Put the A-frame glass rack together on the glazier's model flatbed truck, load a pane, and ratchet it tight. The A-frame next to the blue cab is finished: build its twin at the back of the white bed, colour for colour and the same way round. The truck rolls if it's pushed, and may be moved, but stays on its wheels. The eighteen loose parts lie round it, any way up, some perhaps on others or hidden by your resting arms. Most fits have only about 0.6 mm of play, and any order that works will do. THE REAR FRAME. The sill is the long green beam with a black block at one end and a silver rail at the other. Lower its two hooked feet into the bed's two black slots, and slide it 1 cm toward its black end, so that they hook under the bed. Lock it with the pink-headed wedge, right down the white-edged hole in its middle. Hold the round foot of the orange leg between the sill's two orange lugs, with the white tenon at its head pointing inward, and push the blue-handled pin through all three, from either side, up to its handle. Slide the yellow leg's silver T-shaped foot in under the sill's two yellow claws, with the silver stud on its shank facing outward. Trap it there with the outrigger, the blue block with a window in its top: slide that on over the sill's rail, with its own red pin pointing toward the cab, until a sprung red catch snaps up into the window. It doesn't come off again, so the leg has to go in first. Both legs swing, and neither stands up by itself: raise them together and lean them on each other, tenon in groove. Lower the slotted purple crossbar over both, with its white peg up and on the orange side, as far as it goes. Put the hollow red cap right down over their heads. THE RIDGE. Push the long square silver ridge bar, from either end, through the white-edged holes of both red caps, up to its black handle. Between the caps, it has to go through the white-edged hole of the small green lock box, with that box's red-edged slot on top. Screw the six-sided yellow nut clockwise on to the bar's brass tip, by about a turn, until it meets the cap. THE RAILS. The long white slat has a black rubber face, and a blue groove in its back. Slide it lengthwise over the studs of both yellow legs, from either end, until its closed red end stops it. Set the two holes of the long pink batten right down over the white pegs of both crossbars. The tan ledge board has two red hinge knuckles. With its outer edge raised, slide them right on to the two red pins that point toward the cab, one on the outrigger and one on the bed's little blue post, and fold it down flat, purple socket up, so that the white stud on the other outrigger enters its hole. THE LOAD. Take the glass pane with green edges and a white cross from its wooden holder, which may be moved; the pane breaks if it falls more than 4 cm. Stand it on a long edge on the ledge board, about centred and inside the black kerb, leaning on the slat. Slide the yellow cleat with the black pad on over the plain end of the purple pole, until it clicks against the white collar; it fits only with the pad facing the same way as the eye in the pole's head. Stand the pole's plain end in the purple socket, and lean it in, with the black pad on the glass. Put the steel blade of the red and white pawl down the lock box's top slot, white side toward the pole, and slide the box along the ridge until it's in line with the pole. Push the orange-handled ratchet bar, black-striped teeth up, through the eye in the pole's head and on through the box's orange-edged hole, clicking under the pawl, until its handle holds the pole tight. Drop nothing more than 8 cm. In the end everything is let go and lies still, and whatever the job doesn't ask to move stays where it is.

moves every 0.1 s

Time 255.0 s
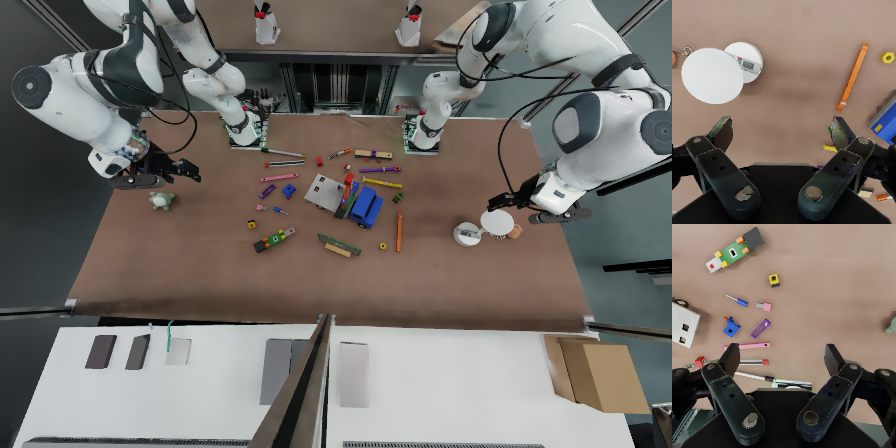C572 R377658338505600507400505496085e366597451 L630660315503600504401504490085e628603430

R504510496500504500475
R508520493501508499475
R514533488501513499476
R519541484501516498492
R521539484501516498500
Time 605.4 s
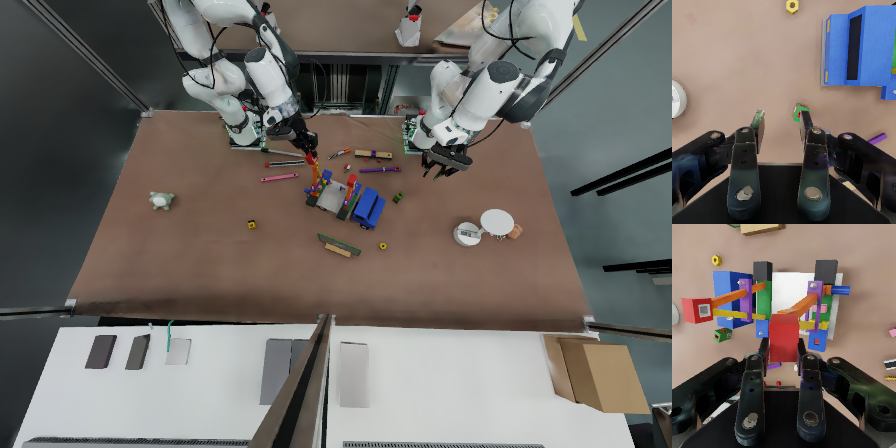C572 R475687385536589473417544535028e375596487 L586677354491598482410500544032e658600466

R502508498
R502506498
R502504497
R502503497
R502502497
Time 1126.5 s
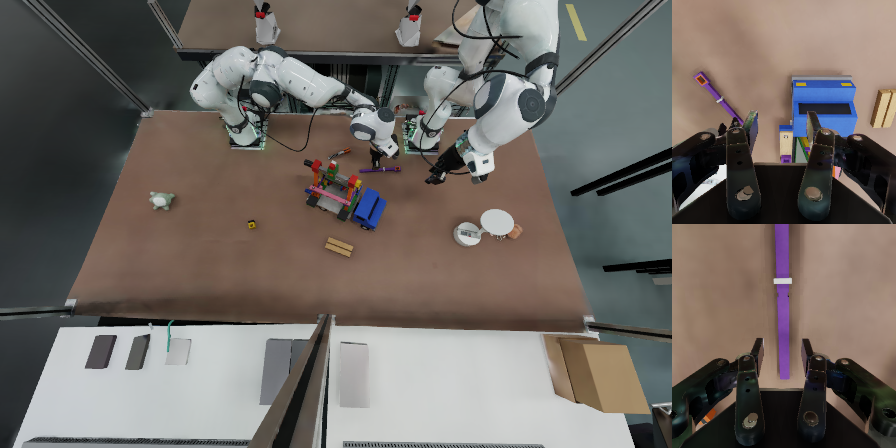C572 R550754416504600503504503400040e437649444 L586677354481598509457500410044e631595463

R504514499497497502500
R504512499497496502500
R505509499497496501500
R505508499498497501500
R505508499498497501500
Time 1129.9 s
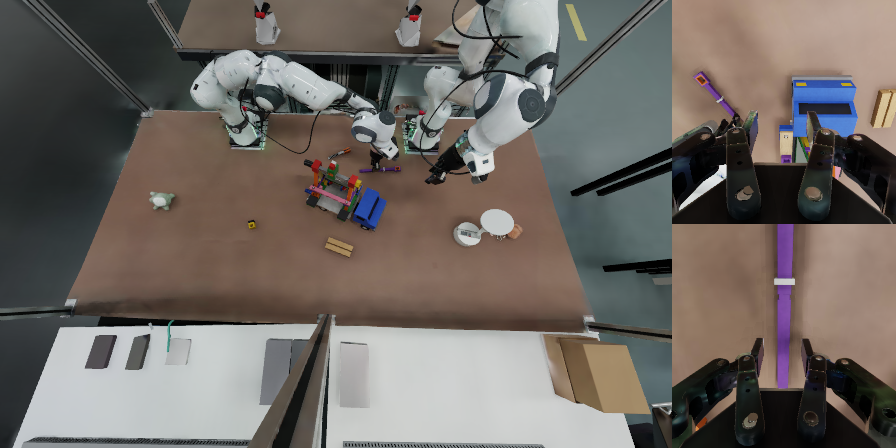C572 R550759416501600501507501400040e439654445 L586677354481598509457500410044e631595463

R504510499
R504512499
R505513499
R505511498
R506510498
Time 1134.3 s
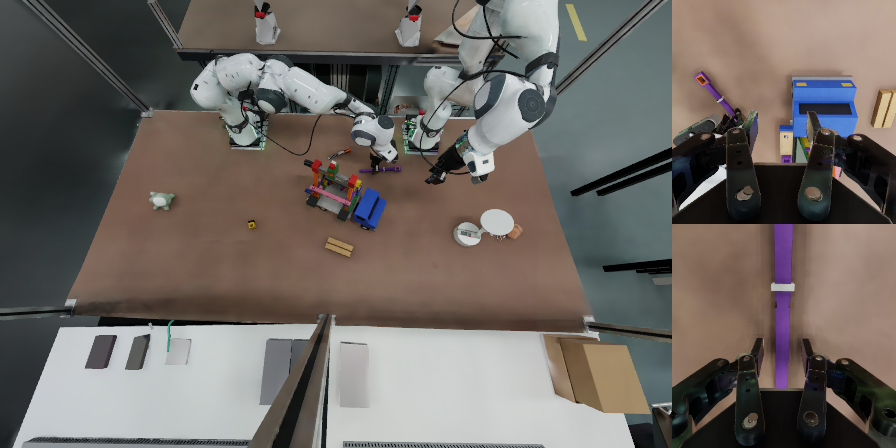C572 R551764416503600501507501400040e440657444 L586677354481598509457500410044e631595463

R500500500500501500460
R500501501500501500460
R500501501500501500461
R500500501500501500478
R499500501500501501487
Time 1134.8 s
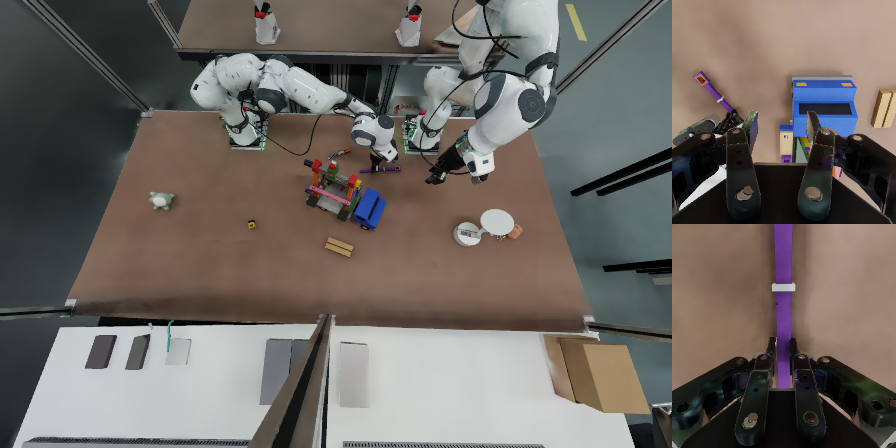C572 R552764416503600501507501400014e440657445 L586677354481598509457500410044e631595463

R499501500500501501487
R499488500500501501487
R499476500
R493463498500500500490
R486452496
R479448496501500500490
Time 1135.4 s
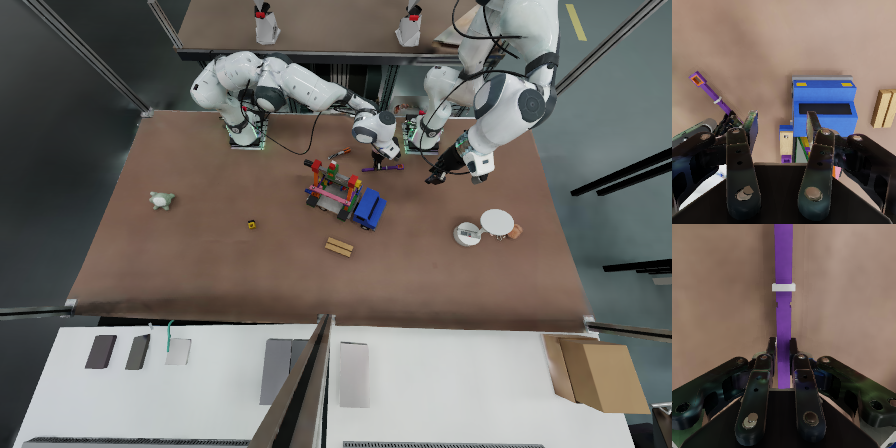C572 R554759415505600499507499400014e440656445 L586677354481598509457500410044e631595463

R470450495501501500490
R463455495502501499490
R460459496 L490495496499498503494
R459462498503500498490 L480489493499496507494
R458461500503500496490 L470484488500494510494
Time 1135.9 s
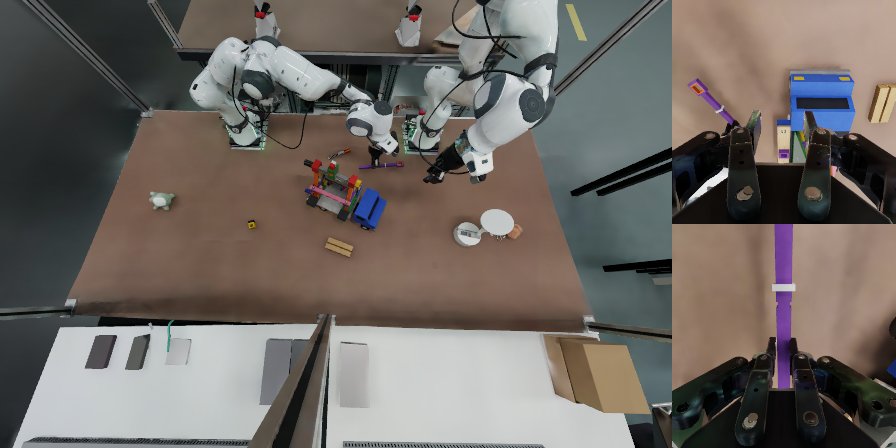C572 R547742409508600497504496400014e432639444 L583676354477597509458499409038e631595463

R457458502504499495490 L465480484500493511500
R454456503504499495490 L463478480500492512500
R460464506504498496490 L472484481500494508500
R460464506504497496490 L471487478500494509500
R460463506504497495490 L467489476501493511500
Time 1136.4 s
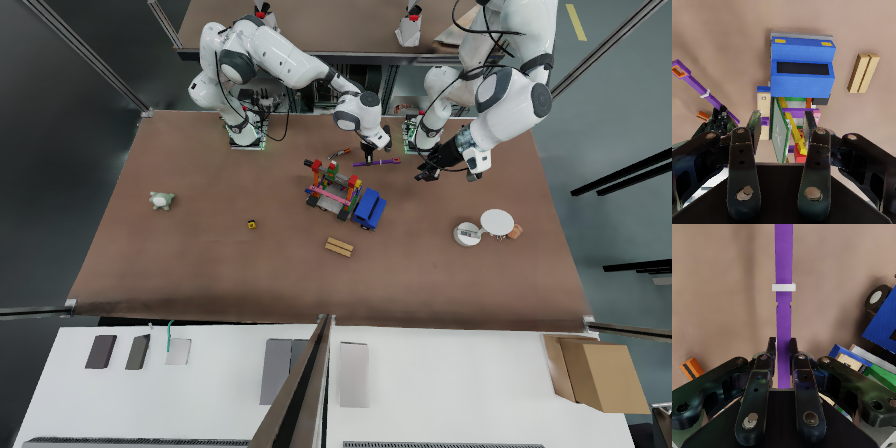C572 R538730405514599496502496400014e422625443 L571669352462592507465493406038e631595462

R459461503504497494490 L462489473502492513500
R464468505504497495490 L471493476502494509500
R462466504503498495490 L471493476502494509500
R461464504503498495490 L470492476502494511500
R460460503503498494490 L466491475502494513500
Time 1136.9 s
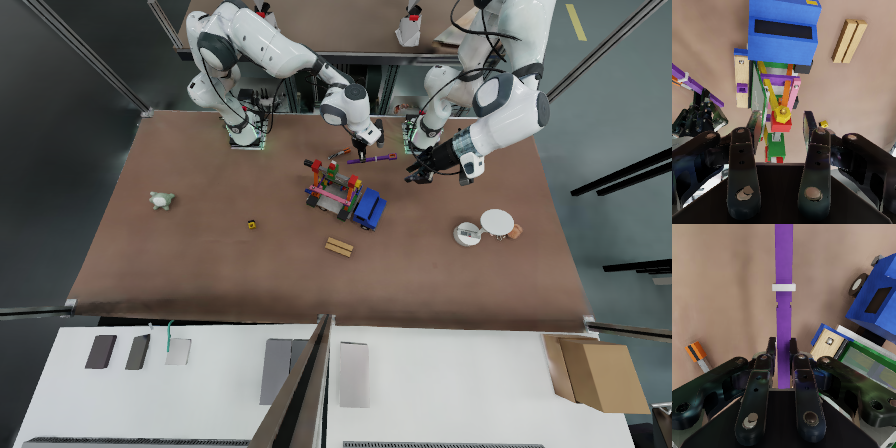C572 R530718401520598497502497400014e412615445 L560665348447585507474491404038e629595459

R465467505503497495490 L475494478501495509500
R463466504502497495490 L476495478501496510500
R462465504502497494490 L475494478501496512500
R461462503502498493490 L473493477501496514500
R465469505502498495490 L480497479500498510500
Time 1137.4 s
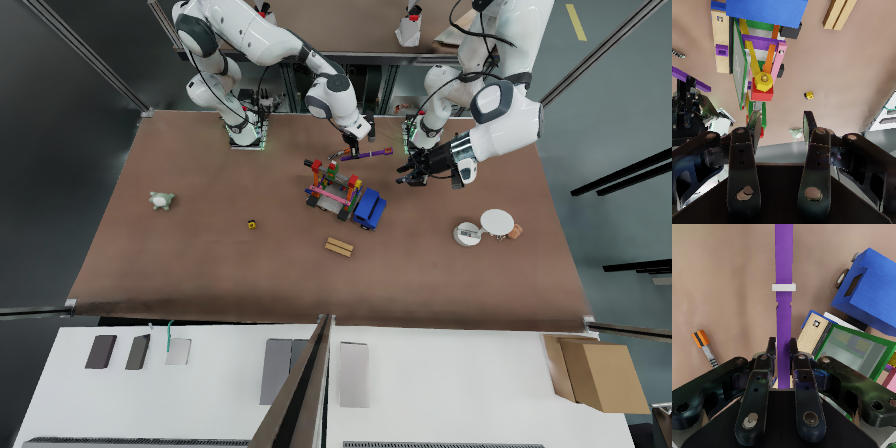C572 R522706397526596498501498400014e401607448 L551662345434575506482492402038e628595456

R463468504501498495490 L480498479500498510500
R463467504501498494490 L478497479500498512500
R461463503501498493490 L476496478500497514500
R466471504501497495490 L482499480500498510500
R464469503501498495490 L483500481500498510500
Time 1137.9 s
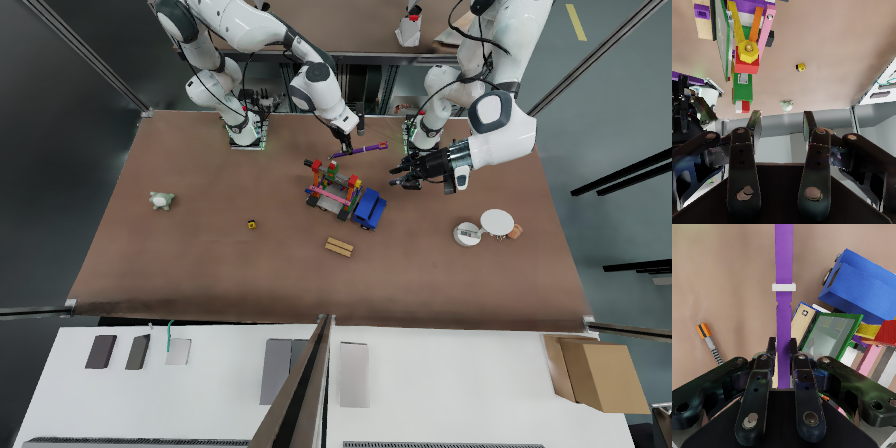C572 R514694394533594498500498400014e392601453 L544659342422563506487492401038e626596453

R463468504501498495490 L481499481500498512500
R461465503501498494490 L479498481500498514500
R465472505501497496490 L484501484500499510500
R462471501501497496490 L485503485500499511500
R462471498502498495490 L484501486501499513500
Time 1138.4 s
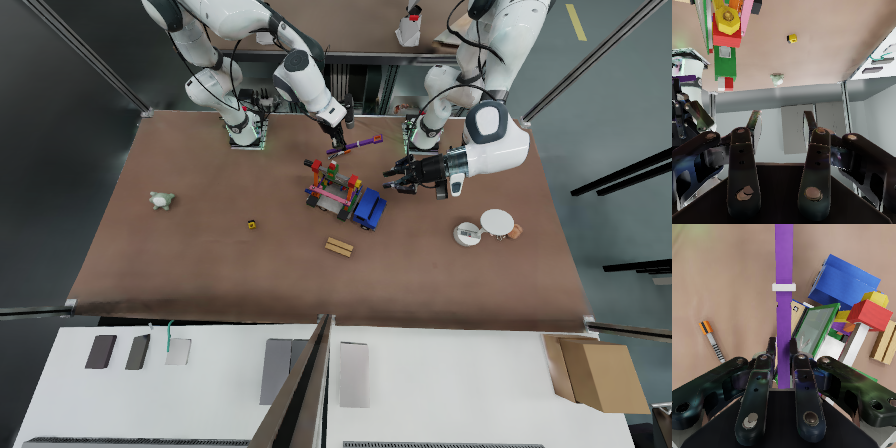C572 R506682390539592497499497400014e384598459 L537657339413549504492493401038e624596450

R460468494502498494490 L482500487501500515500
R466476497501498496490 L487503490500500511500
R468479492501498496490 L487504490500500511500
R471482487502497495490 L486503490501500513500
R471483480502497494490 L484502490501500515500
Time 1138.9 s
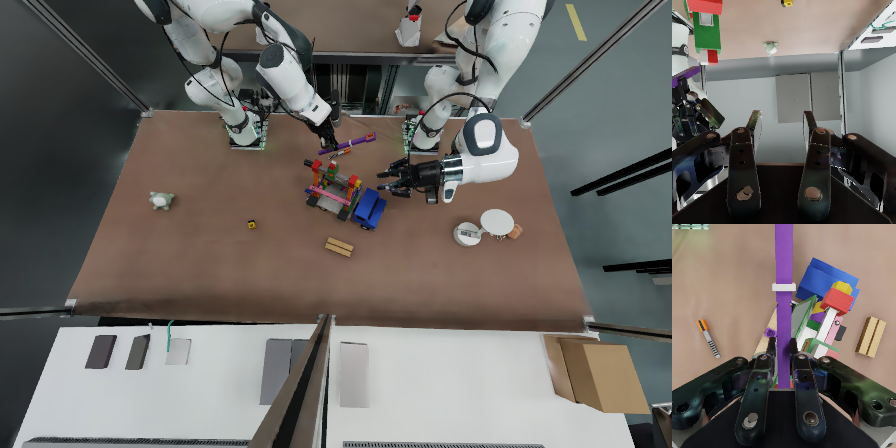C572 R498673382544590497498497400014e379596461 L532655336406533503494494400038e622597446

R475487485502497495490 L489504490501500511500
R480489480502497495490 L489506490501500511500
R485491477502497494490 L488504489501500513500
R488491470502497493490 L486504489501500516500
R492494476502497494490 L490506490500500512500
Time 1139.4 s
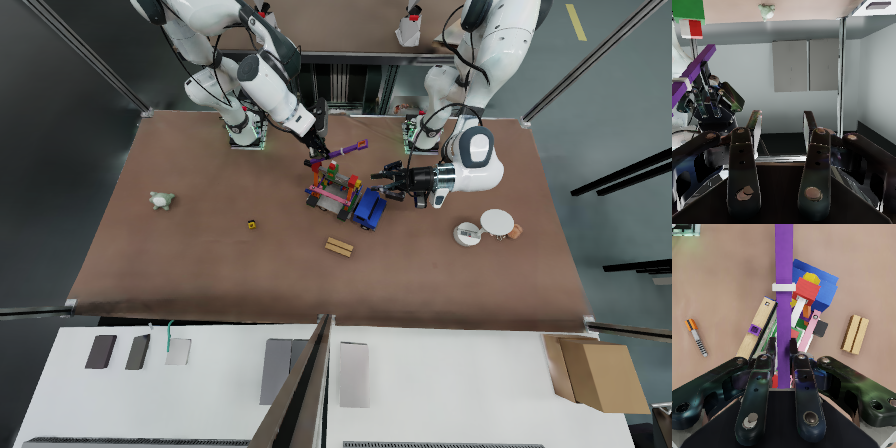C572 R490670370550587496497497400014e377596460 L526654335401517503496497400038e619599441

R495497472502497494490 L490508489500500512500
R498499468502496494490 L489506489501499513500
R499500462502496493490 L487504489501499516500
R500500469502496494490 L491506491500499512500
R500499467502497494490 L488507491500500510500
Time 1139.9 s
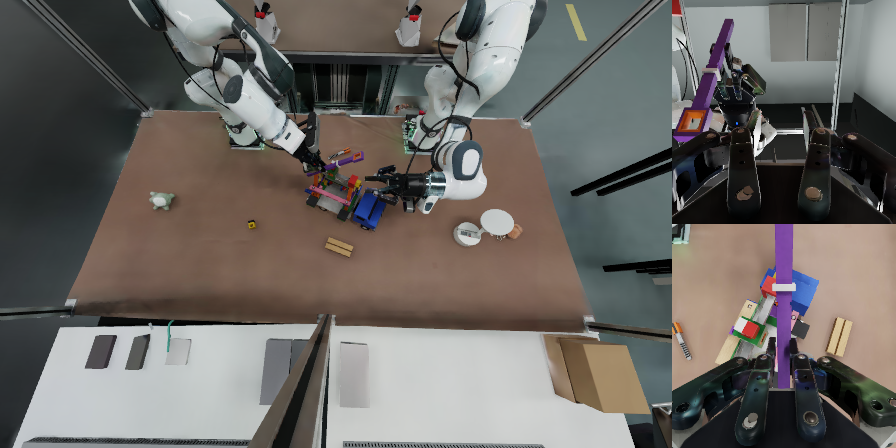C572 R487670356554584496496498400014e380598454 L522654333400501503497499400038e615601436

R500498465502497493490 L484506492500500509500
R500497462502497492490 L480503492500500510500
R499497461502496493490 L477503492500500507500
R499497464502496493490 L477504492499500505500
R502497470501496494490 L479503491
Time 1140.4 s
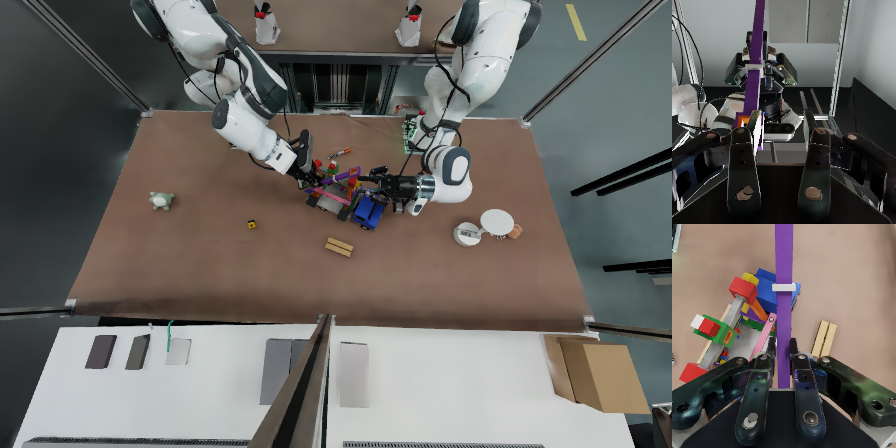C572 R485671342559581496495498400014e383601446 L515654334400492503497501400038e612603434

R504496481501496494490 L484503490
R504496487501496495490 L486504490
R504495490501496495490 L486505490
R503495491501497495490 L486505490
R502495491501497495490 L485505490
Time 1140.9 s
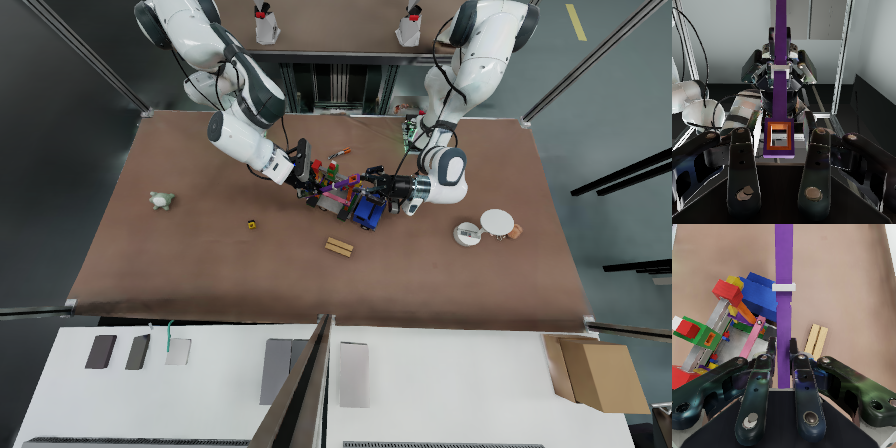C572 R485670335561579496495498400014e385603441 L512653334401490504496501400038e611603433

R502496494502497496490 L487506490
R502496495502496496490 L490507489
R502496494501496495490 L493508488
R502496493501496495490 L494508488
R502496492501497495490 L494508489
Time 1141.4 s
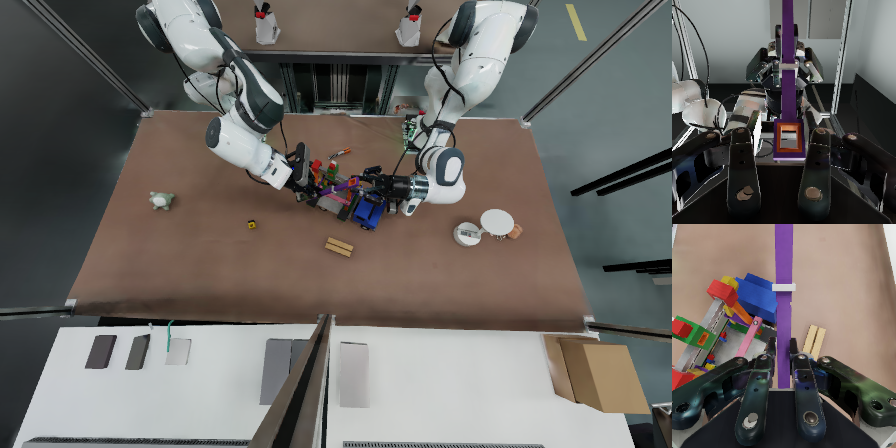C572 R485671333562579497496499400014e386604439 L511653333401490503497500400038e610604433

R502495494501497496490 L494508491
R502494497501497496490 L496506494
R503494500501497496490 L498503497
R503494501501497496490 L501500498
R502494502501497496490 L503497499
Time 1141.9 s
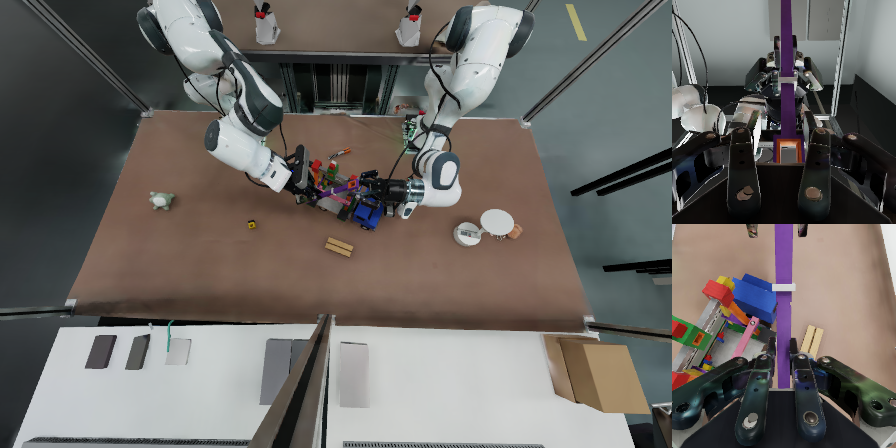C572 R485671331562578497496499400014e386605438 L508655331400491503497499400038e609605430

R502495502501497496490 L504496499
R501496502501497497490 L503497501
R501498501 L501498502
L500498503
R502500501 L500498503
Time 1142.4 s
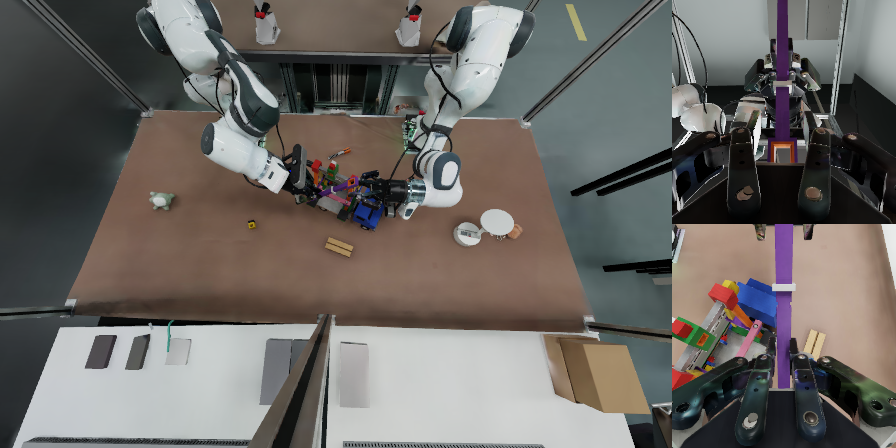C572 R485669331564576499498500400014e386605437 L509655331400491502498499400038e609605430

R502500501 L501498503
L501498502
L502498502
L502498502
L501499502
